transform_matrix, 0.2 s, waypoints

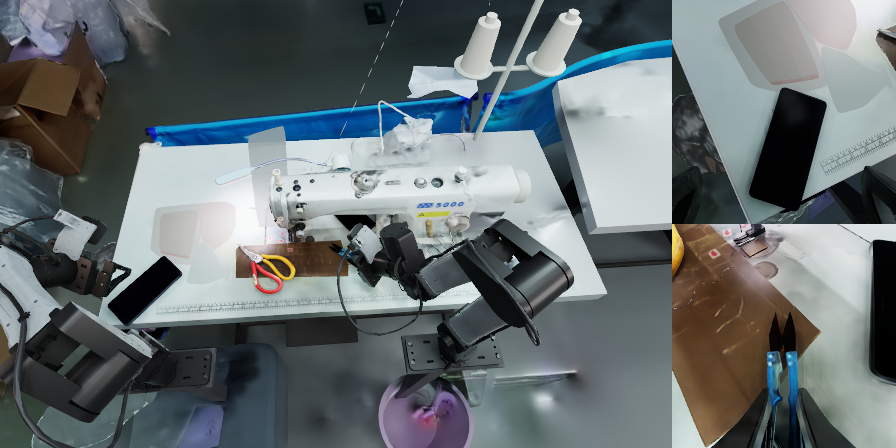R 236 -114 14, 49 62 -62, 78 -62 -1, 18. L 185 400 162, 48 -23 -84, -42 -91 1, 98. Camera -154 -46 851, 50 -3 -86, -7 -100 0
right matrix: 0.389 0.783 0.485 0.236 0.482 -0.622 0.617 -0.114 0.785 -0.006 -0.619 0.014; gripper: 0.018
left matrix: 0.767 -0.423 0.483 0.185 -0.352 -0.906 -0.235 0.400 0.537 0.010 -0.844 0.162; gripper: 0.098

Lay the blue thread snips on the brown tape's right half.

right matrix: 0.404 0.783 0.472 0.231 0.491 -0.621 0.610 -0.116 0.772 -0.014 -0.636 0.015; gripper: 0.005
left matrix: 0.767 -0.423 0.482 0.185 -0.352 -0.906 -0.234 0.400 0.536 0.009 -0.844 0.162
